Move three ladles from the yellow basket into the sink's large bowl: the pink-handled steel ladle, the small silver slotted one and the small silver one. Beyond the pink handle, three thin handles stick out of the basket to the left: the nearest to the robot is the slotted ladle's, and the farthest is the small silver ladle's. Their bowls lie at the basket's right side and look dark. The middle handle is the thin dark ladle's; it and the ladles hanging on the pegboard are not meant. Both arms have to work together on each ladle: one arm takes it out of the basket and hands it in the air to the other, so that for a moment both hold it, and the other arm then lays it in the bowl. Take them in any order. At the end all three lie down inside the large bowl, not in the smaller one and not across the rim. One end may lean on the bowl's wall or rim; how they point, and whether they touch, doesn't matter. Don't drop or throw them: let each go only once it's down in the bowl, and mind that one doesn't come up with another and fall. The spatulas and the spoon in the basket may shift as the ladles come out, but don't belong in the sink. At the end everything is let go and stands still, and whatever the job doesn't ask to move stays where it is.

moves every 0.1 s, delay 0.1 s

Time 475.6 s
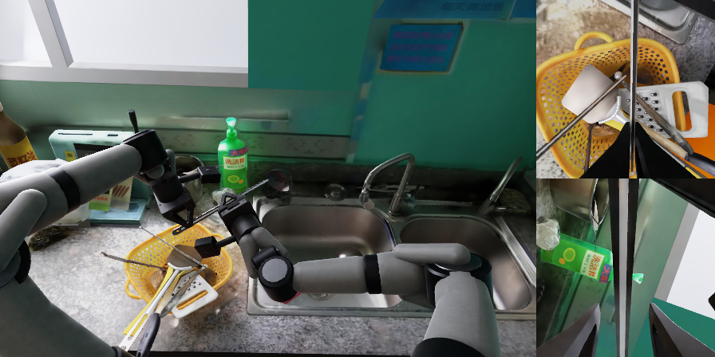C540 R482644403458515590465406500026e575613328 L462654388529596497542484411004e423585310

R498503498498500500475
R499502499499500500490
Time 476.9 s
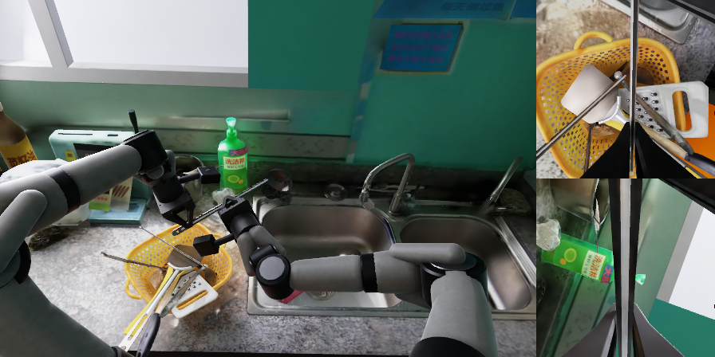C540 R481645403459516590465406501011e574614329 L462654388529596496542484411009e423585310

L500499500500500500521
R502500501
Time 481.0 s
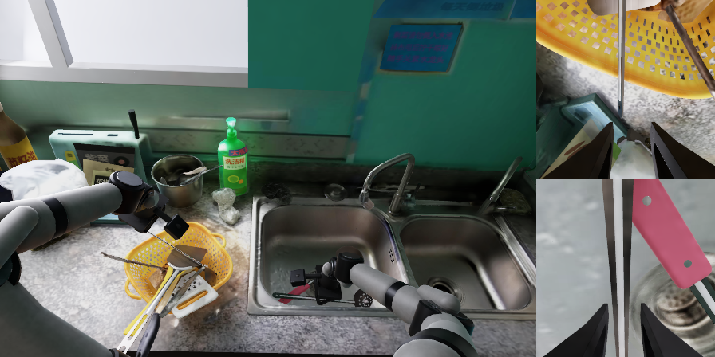C540 R547742397486599500500500600027e578643325 L428674403476594525455511411029e419591311

R502486499 L497524512500505500500
R504472499 L497519508
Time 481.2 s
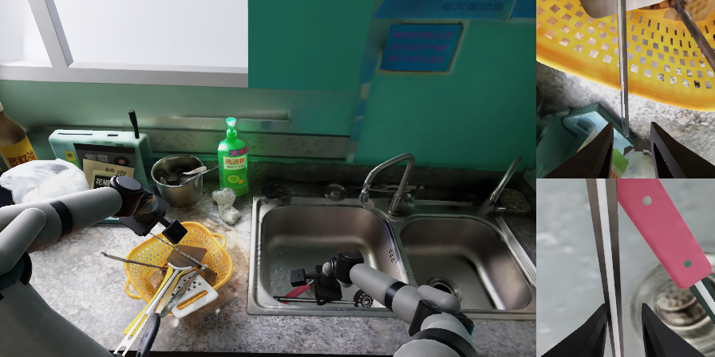C540 R547741397485599500501500600027e579642325 L427679406477594525452511413029e419594314

R504463501 L500508504500500500471
R504461503 L501500504500500501471
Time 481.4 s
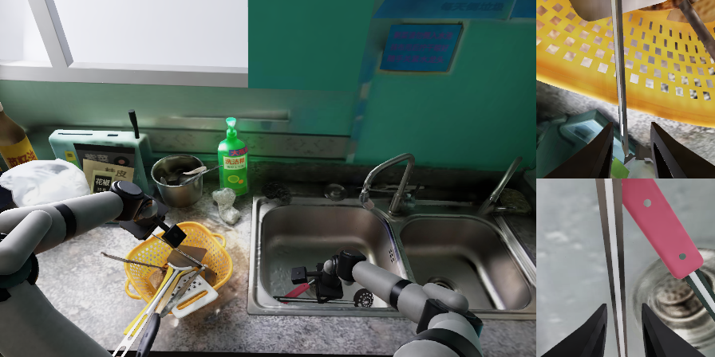C540 R548734397485599501501499600027e582638324 L426683406477594524452511413016e419595315

R502477499 L503496503501501501484
R501492497 L502496503
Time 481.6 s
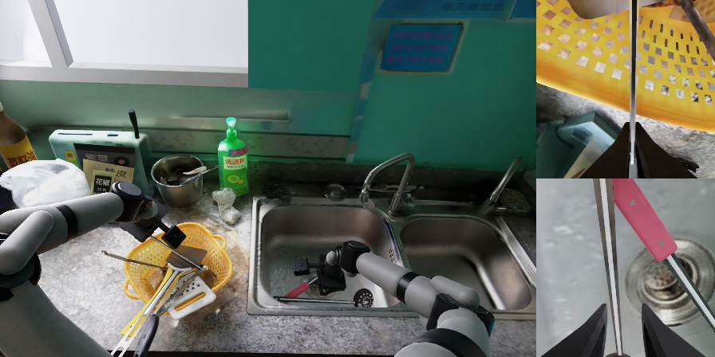C540 R548728399486599502501498600027e583635324 L427683406477594525452511413004e420596315

R500500496 L501496502
R499502495 L501496503
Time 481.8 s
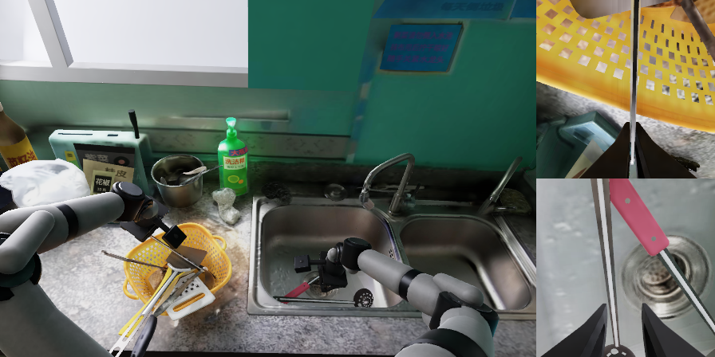C540 R548728399486599502501498600027e584634324 L427683406476594525451511413004e420596315

R498501495 L501496503
R498501495 L501497502
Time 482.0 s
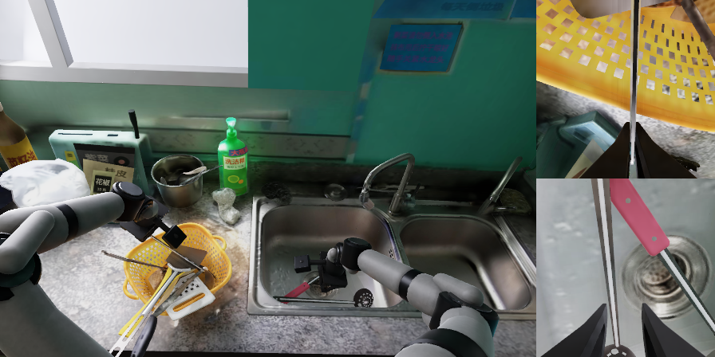C540 R548728398486599502501498600027e584634324 L427683406476594525451511413004e420596315

R498501497
hold
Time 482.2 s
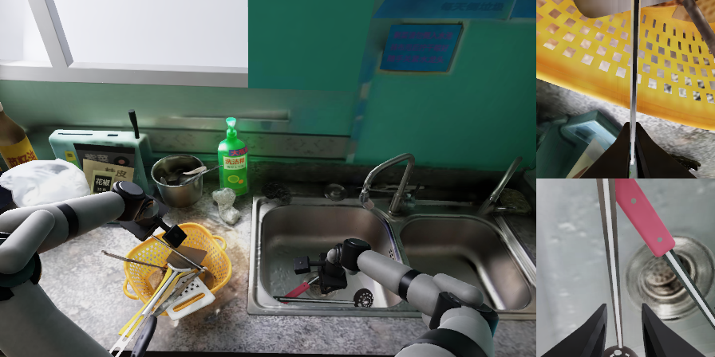C540 R548728398486599501501499600027e584634324 L427682407476594525451511413004e420596315

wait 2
R496483502508497500500 L500487500500496500497
R493467504516493499500 L500474500500493500497
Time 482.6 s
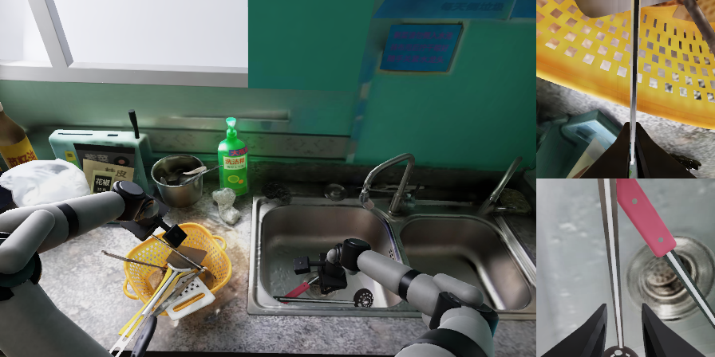C540 R548728397486599501500498600027e584634323 L427682407476594525451511413004e420595315

R491446509526489499500 L500459500500494500497
R494433515532488498500 L501453499
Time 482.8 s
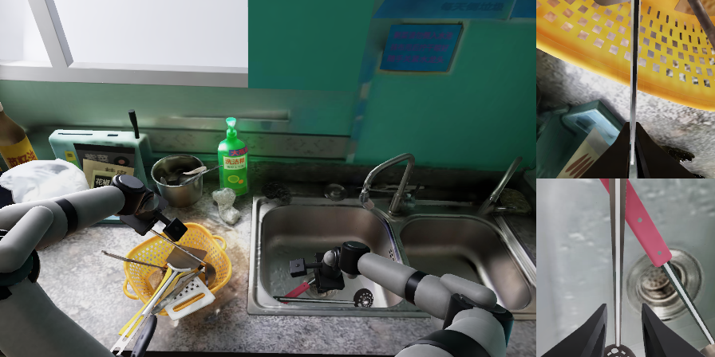C540 R543718397485597517491482598027e590628320 L427673407474593525455511411004e421592314

R491428512534488497500 L508454494497493495497
R487430510534488497500 L516458488495487490497
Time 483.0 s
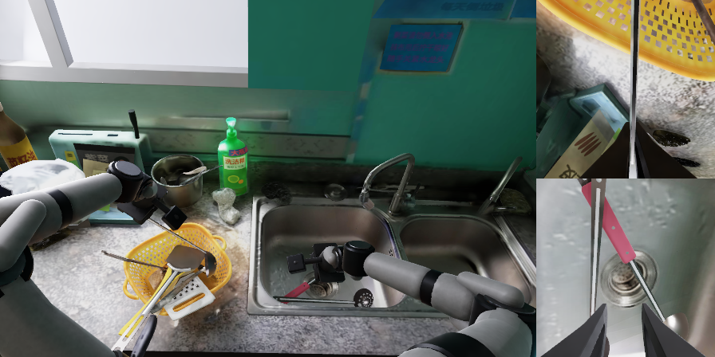C540 R541704399484591537482460590027e594621315 L428664406476594522459511410004e421588312

R477432505532488498500 L523473485494482486497e499495494
R471433502531489498500 L525486483493478484497e498500497
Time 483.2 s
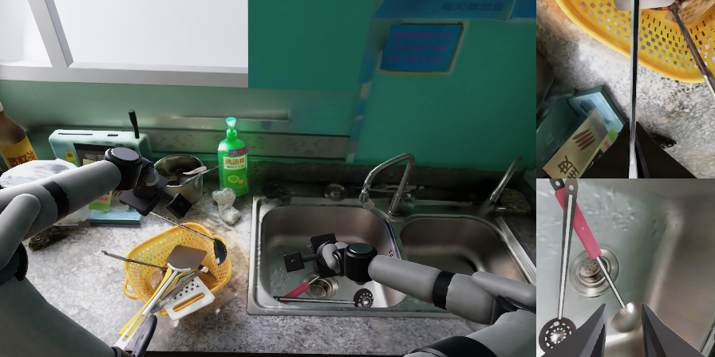C540 R536691400481582555474442577027e597616312 L434657404482597517470511405004e421586310

R461437497529490498505 L528497480491477483497
R455441494528491498505 L527501479490477483497
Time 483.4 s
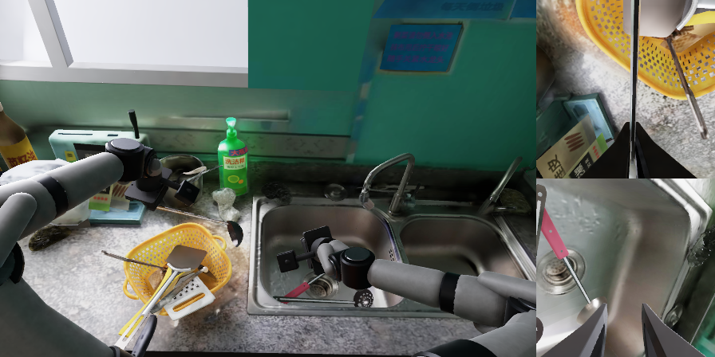C540 R529679399478570568468429563029e597612311 L439655401492599510487509401004e421586310

R449447490525492499506 L529499480491477483497
R442450486523492500500 L529498480491477483497
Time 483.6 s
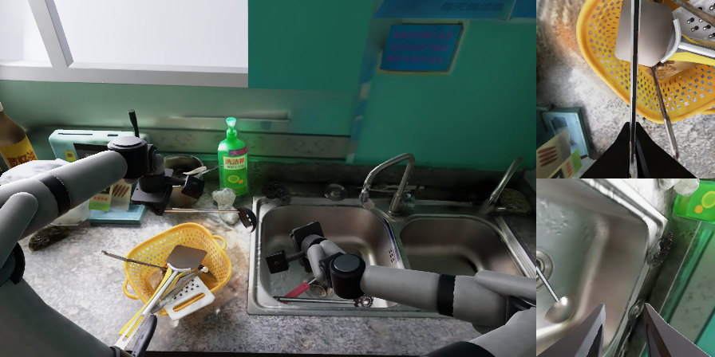C540 R521670397477558578464420549032e595611312 L445655397503600504503504400004e422585310

R440450485523492500505 L529499480490478484497
R440450484523492500500 L530499481491479484497
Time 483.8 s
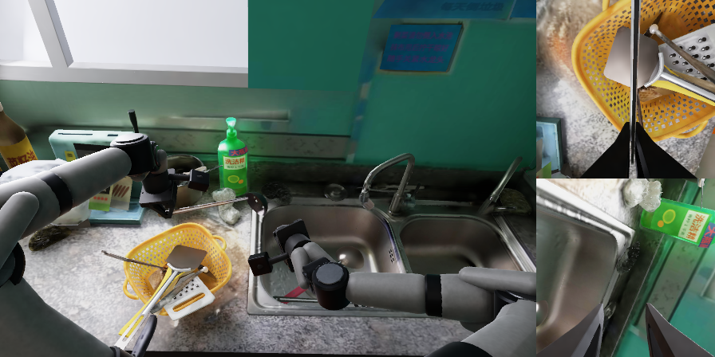C540 R510661394473546584462414535034e591610316 L451654393513599499519497402004e422585310

R440450484523492500505 L524500485493482486497
R440451484522492500500 L518500489495486489497
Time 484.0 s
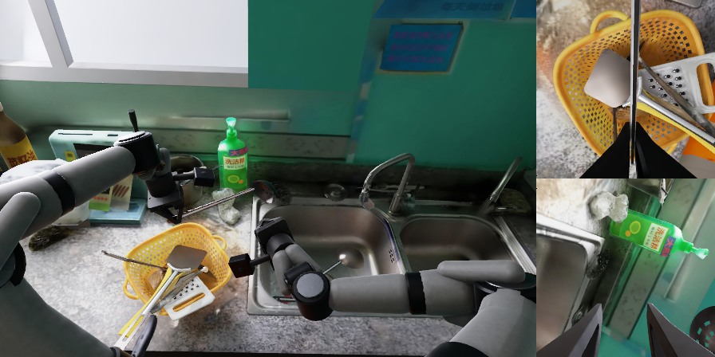C540 R499653391470534589460411521036e585609321 L457653390523597497530489405004e422586310

R451460487518493500500 L508501493497492494497
R463468491514495500500 L502502497498497497497
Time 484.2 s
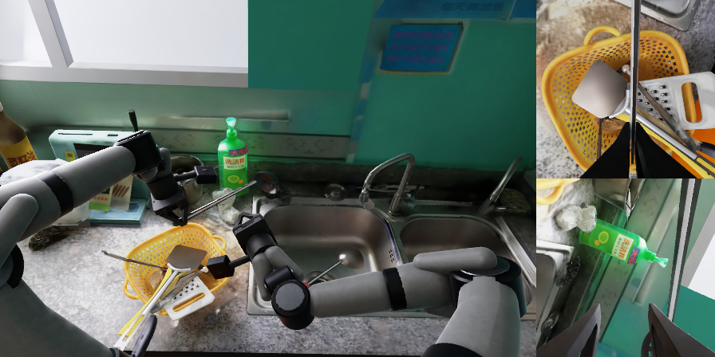C540 R487644387465523591460409508038e579608324 L459653389528596496535486408004e421586309

R483483497508498500500
R493492500504499500500 L500502499
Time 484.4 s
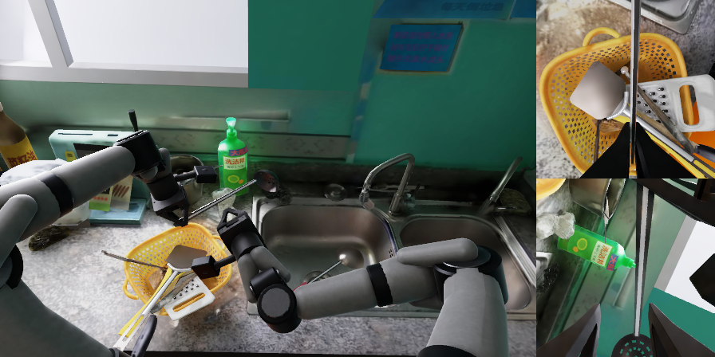C540 R484641387464519591459409503038e575607326 L459653389528596496536486408004e421586309

R499496501 L500502498
R500497502 L500502498
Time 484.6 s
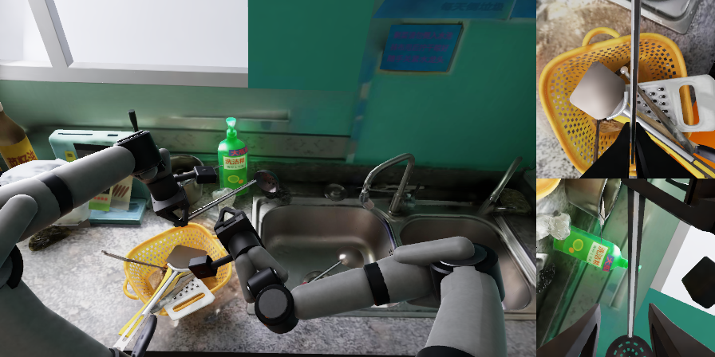C540 R484641387464519591459409503038e575607326 L459653389528596496536485408004e421587309

R500496502
R500496502
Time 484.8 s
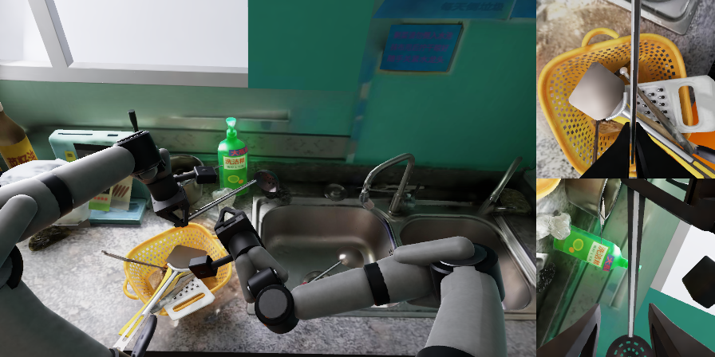C540 R484641387464519591459409502038e575607326 L459653389529596496536485408004e421587309

R499497501
R499498501
